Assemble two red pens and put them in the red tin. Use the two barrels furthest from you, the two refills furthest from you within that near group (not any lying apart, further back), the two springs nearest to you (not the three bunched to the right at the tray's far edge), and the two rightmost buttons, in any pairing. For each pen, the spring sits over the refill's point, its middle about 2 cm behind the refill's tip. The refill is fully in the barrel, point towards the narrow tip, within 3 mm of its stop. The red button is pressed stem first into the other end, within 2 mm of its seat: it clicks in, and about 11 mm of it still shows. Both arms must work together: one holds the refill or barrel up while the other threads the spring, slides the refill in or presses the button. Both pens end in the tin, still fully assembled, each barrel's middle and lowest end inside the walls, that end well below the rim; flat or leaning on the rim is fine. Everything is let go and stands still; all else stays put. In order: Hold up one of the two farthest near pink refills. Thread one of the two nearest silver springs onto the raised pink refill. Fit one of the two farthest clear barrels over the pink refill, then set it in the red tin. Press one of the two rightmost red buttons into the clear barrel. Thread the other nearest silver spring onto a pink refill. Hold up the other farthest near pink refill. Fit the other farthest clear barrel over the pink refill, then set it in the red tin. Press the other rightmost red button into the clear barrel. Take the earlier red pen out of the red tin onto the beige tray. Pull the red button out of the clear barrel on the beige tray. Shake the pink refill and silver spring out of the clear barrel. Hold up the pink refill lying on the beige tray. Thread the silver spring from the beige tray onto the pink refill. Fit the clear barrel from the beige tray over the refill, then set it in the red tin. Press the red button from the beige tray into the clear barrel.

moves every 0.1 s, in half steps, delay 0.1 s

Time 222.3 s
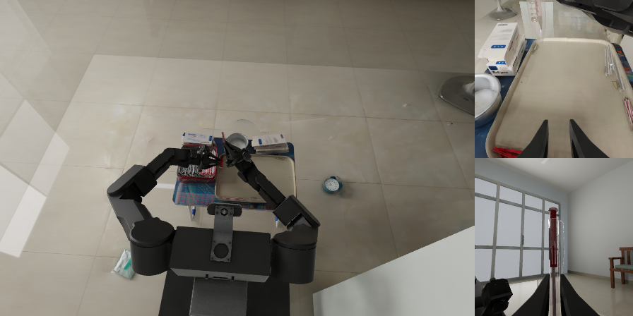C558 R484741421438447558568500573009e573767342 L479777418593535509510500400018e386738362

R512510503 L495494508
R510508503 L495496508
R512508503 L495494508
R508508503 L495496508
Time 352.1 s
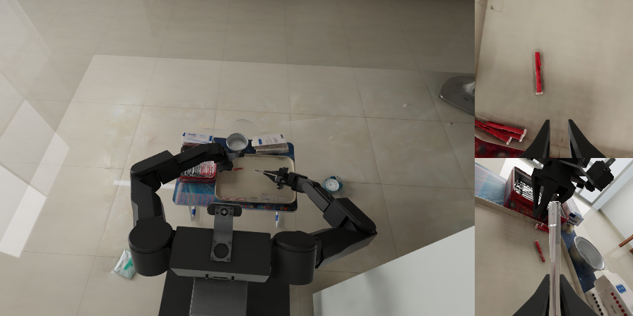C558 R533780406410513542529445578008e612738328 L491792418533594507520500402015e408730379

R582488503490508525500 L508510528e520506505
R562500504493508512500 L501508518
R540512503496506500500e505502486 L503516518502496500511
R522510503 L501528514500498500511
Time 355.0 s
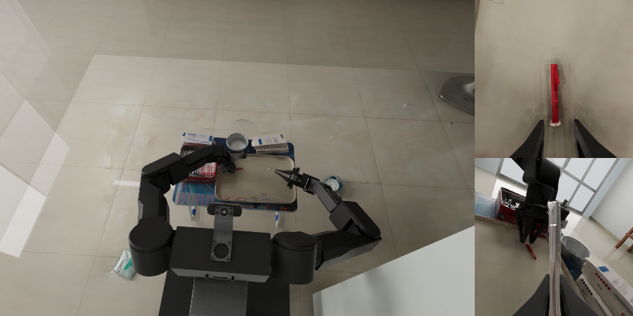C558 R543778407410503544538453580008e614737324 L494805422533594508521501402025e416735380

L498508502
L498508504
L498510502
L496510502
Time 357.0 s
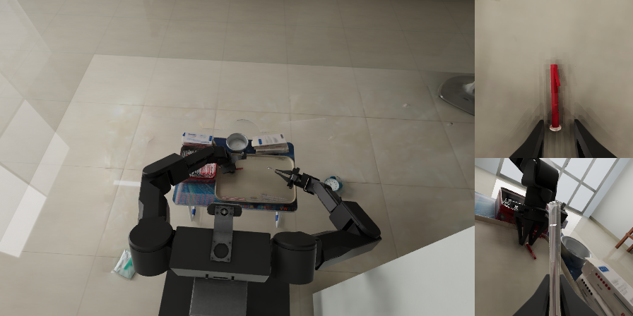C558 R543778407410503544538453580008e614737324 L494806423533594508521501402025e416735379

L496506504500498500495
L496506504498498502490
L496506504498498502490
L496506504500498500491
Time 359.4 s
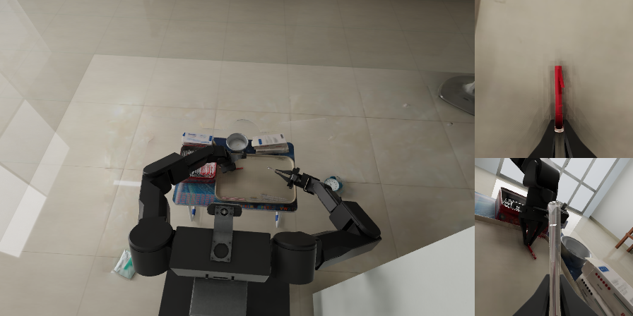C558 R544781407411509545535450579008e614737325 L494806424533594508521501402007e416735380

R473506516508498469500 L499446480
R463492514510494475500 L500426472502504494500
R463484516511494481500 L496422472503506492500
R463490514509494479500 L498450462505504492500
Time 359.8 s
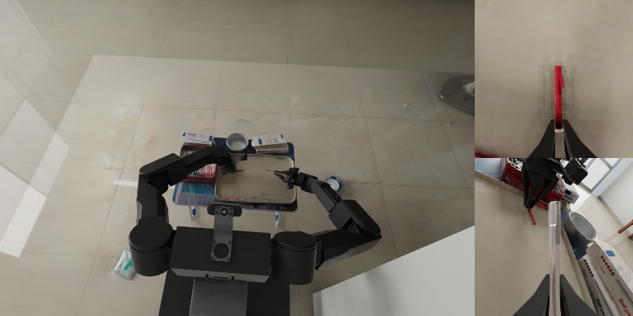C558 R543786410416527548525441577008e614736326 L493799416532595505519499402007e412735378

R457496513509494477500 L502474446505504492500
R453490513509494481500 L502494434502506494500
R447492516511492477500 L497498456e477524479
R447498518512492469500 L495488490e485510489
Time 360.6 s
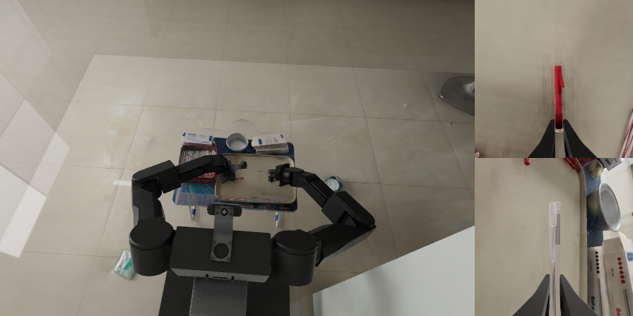C558 R537794416437559551493430571008e610735334 L494799406536593505517498402007e406738374

R450490505507492488500 L495486508
R454486499506492498500 L497490508
R458484497504494502500 L500492506
R458486495502494504500 L500492506
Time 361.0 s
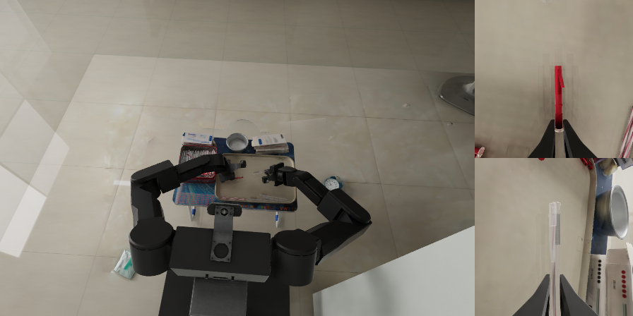C558 R534795416441563552487430570008e608736337 L494797406536593506518499402007e405738374

R455490493502494504500 L500496502
R457494491502494504500
R457492491502494504500
R463492490500494504500
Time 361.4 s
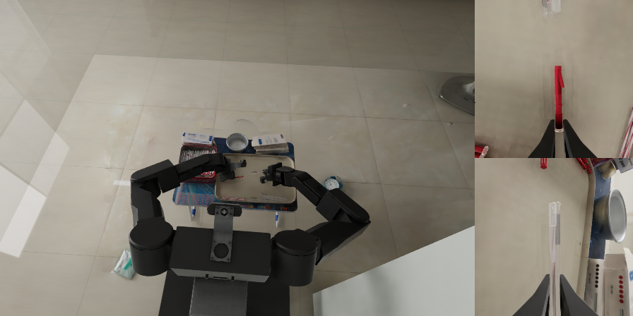C558 R531795416442562552487429569008e607736338 L494797407536593506517500402007e405738374

R465494490500494504500
R469494492500496504500e492514503
R469496492500494504500
R469496492500494506500
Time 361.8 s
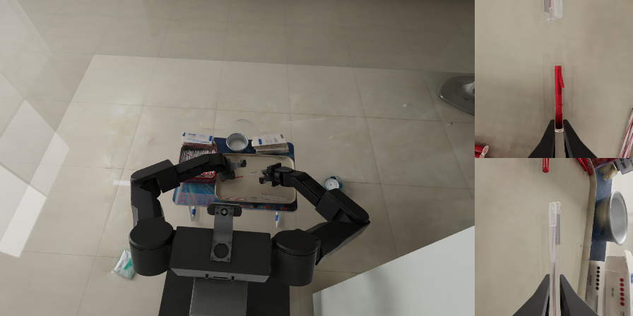C558 R530796415442563552486430570008e607737338 L494797407536593506517500402007e405738374

R472490498502496504500
R480492497
R486494497
R496496500
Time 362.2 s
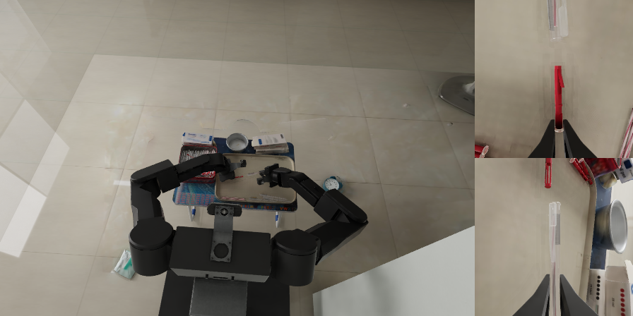C558 R527795414440561551486429569008e606738338 L494797407536593506517500402007e405738374

hold
hold
R494498498502506496500
R490500495501510490500
R483500487500506494500
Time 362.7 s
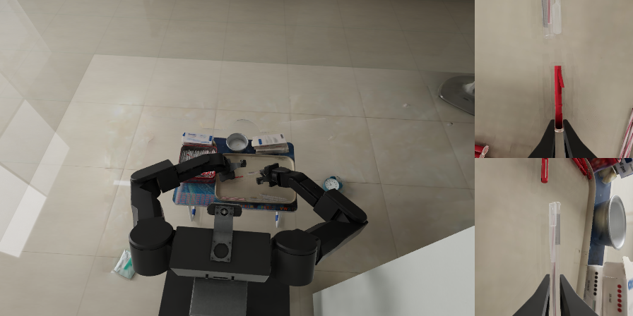C558 R528794415445563555486428568008e606739338 L494797407536593506517500402007e405738374

R483504485
R491508491
R496508494
R494508494
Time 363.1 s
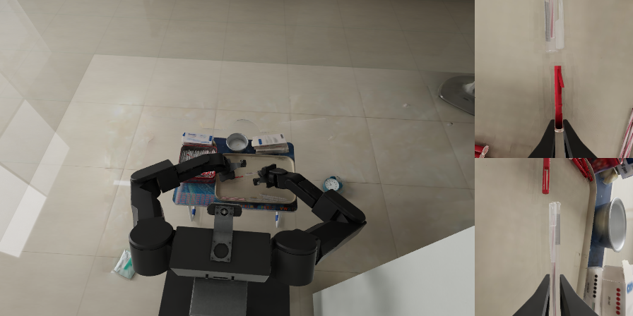C558 R525794414446564555486429568008e605740338 L494797407536593506517500402007e405738374

R496508494
R498508494
R500508496
R502508496
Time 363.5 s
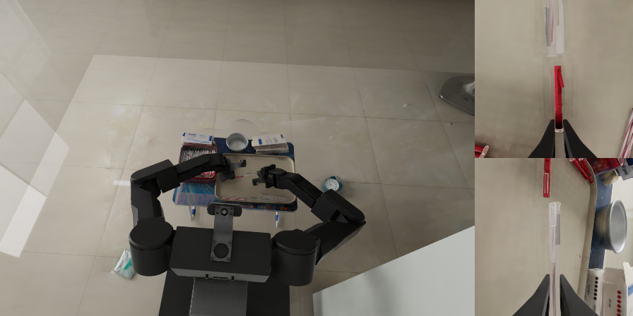C558 R525795413446564555486429569008e605740338 L494797407536593506517500402007e405738374

R502506496
R502504498
hold
hold
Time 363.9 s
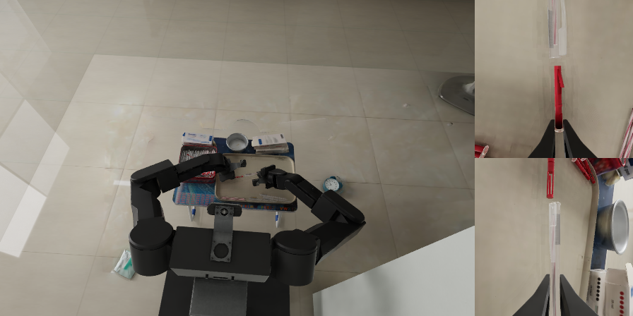C558 R524795413446564554486429569008e605740338 L494797407536593506517500402007e405738374

R500504498
R498506498
R498508498
R498506498
R498504498
hold
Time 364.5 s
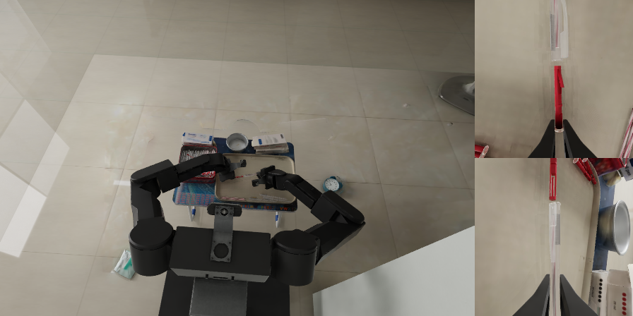C558 R524796412445564554486429569008e605741338 L494797407536593506517500402007e405738374

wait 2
R498502502
R498504502
R496504500
R498504500
R496502500
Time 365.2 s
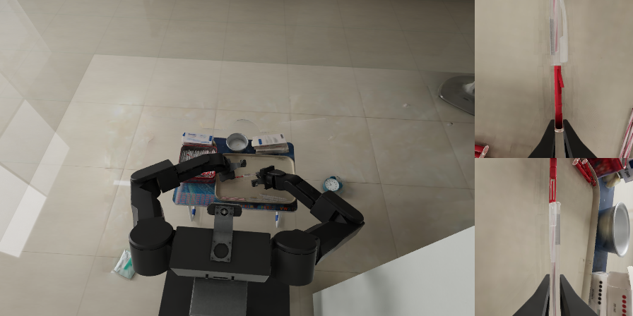C558 R523796412445563554486429569008e604741338 L494797407536593506517500402007e405738374

R492500501
R488500499
R484500497
R488500497
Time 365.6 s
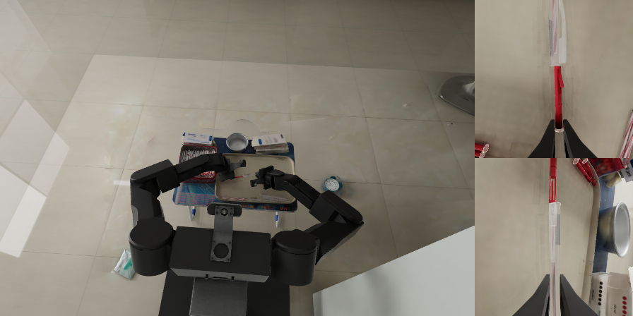C558 R522797413446564555486429569008e604742339 L493797407535593506518500402007e405737374

R492500497 L504500500
R494500496 L504500500
R494500496 L504500500
R494500496
R494500496
R494500496
R494500496
R494500496
R494500496
R494498496
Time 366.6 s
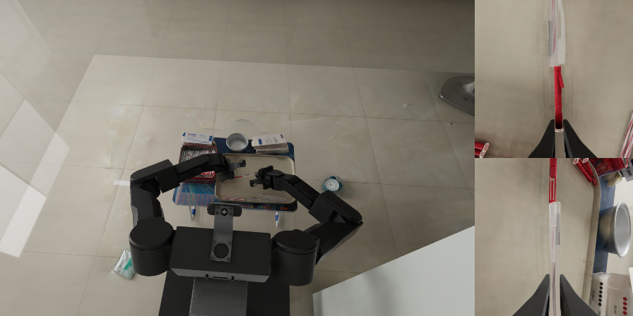C558 R522797413447564556487429569008e603742339 L493797407535593506518500402007e405737374

R494498498
R494498498
R498500498
R502500498
R512500499
R520502501
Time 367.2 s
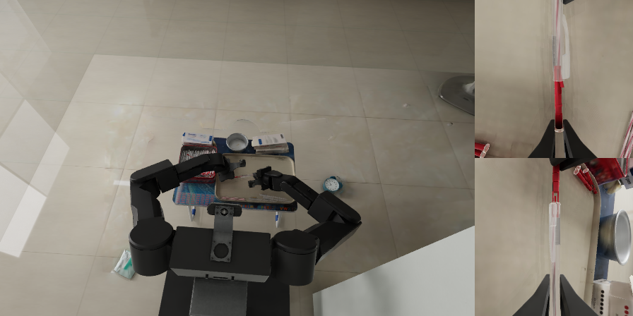C558 R519797412444563554487429569008e603743339 L493797407536593506518500402007e405737374

R520502501
R518502501
R520502501
R520502501
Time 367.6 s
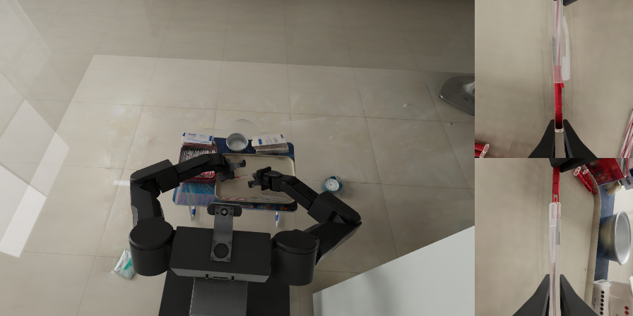C558 R519797411444563554487429569008e603743339 L493797407536593506517500401007e405737374

R520502503
R520502503
R516500503
R516500503
R514500503
R512500503
R506500504
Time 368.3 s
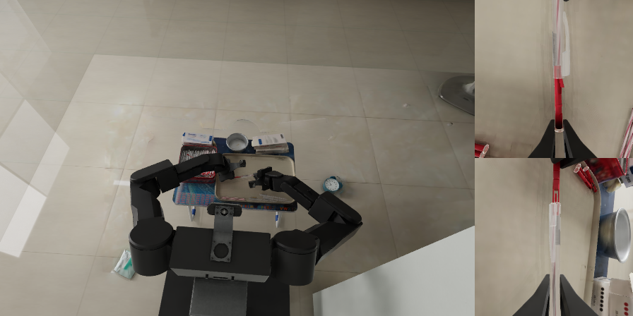C558 R521797411445563555487429569008e603743338 L493797407536593506517500401007e405737374

R504500504
R502500502
R502500502
R502500502
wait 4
R492502499500500500505
R480500497
R468500496
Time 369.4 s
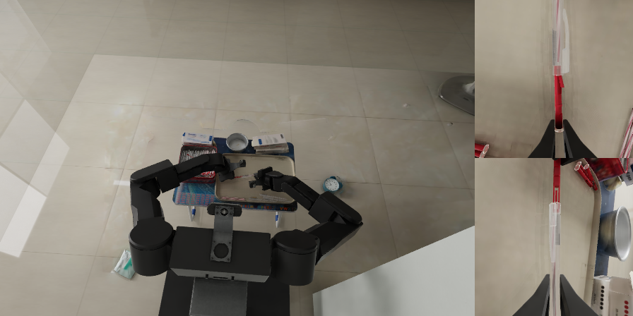C558 R521797412447564556487429569008e603743338 L493797407536593506517500401007e405737374

R457498493
R447498489500496504500
R443498488500494504500
R445498486498494506500
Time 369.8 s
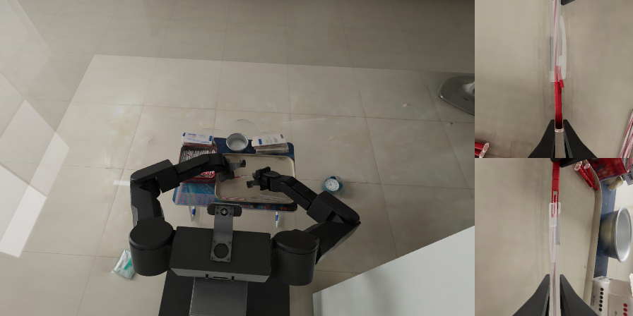C558 R519797412449564557486428568008e602744339 L493797407535593506518500402007e405737374

R441498484498494506500
R437496482499494508500 L504498498
R432496478499492508500 L506498496
R428496477499490508500 L508496495
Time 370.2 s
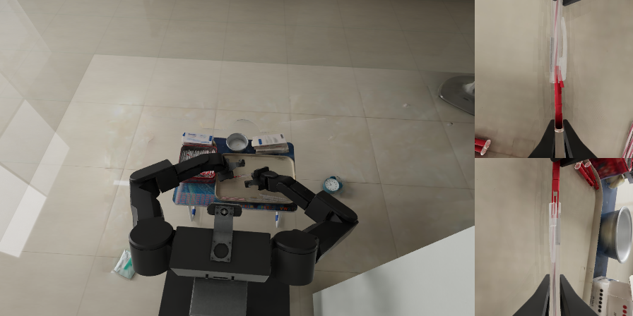C558 R518798413451565558486428568008e600745340 L492797408534594506519500402007e405737374

R422494475499490510500 L508496495
R426494473499490512500 L510496495
R430494473497488512500 L512496495
R434494472497488510500 L514496493
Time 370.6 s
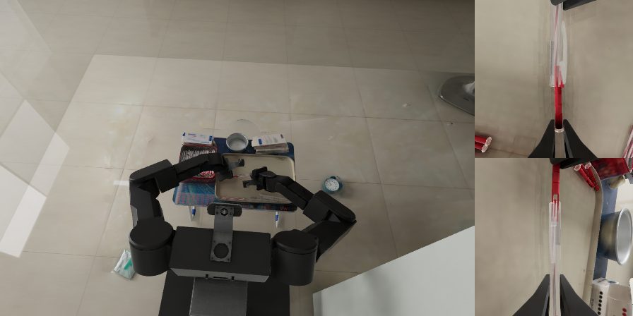C558 R516798413452565559487428568008e599746341 L491798408534594507519500402007e404737374

R434492474499488510500 L514496495
R434492474499488512500 L514494495
R440492476499488512500 L514494495
R446492475497488512500 L514494495
R448492477497490510500 L514494495
R455492479499490510500 L514494495
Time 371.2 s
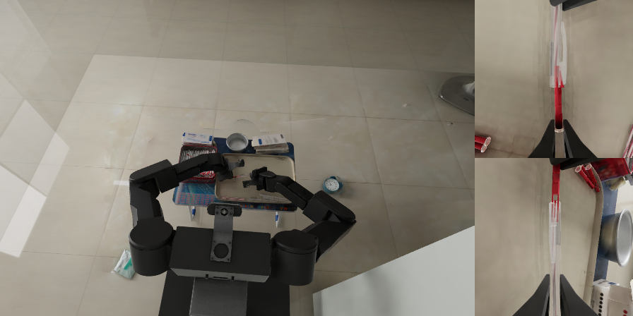C558 R516798413451565558486428568008e599746341 L491798408534594506519500402007e404737374

R461490479499490510500 L514494495
R463490480499490510500 L514494495
R465492480499492508500 L514494495
R465492482498492506500 L514496495
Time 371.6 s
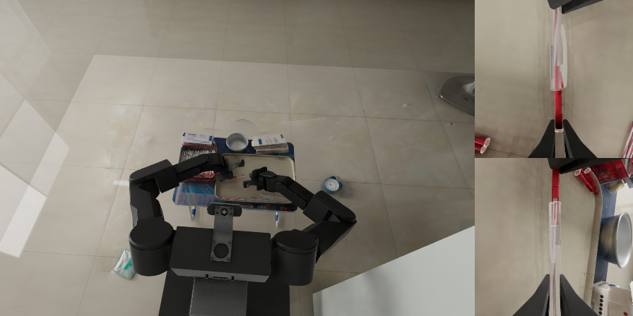C558 R516798412449564557486428568008e599746341 L491798407534594506518500402007e404737374

R465492482498494506500 L512496495
R465492482498494506500 L512496495
R465494482499492508500 L510496497
R465494484499494508500 L508496497
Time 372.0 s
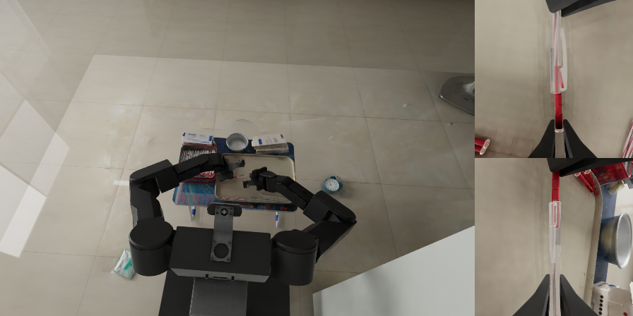C558 R515797412448564557486428568008e599746341 L492797407535593506518500402007e405737374

R473496488 L504498498
R475498490498496504500
R477498491500496504500
R479498491
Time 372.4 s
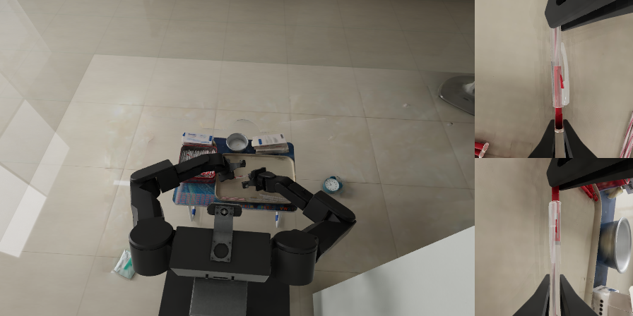C558 R514797411448564557486428568008e599746341 L493797407535593506517500402007e405737374

R481498491
R484496493
R486498493
R488498495
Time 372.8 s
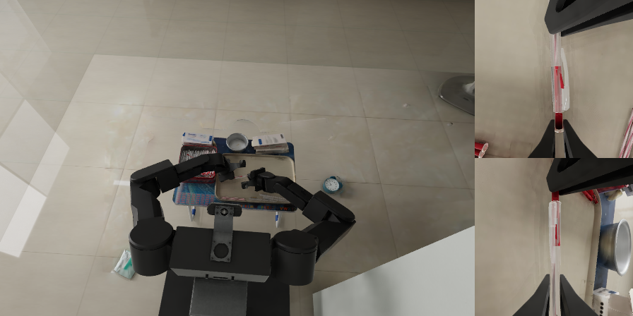C558 R513797411447564556487428568008e599746341 L493797407535593506517500401007e405737374

R490498495
R490498495
R490498497
R490498497
R492498497
R492498497
R494498496
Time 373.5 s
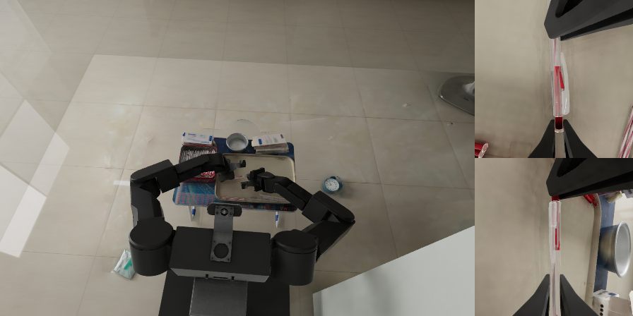C558 R512797410447563556487428568008e599746341 L493797406535593506517500401007e405737374

R496498496
R496500496
R496500498 L498502502
R496500498 L496502502
L498502502
L496502504
L498502502
L496502504
L496502502
L498502502
L498502502
L498502502500498500520
L498502502500498500520
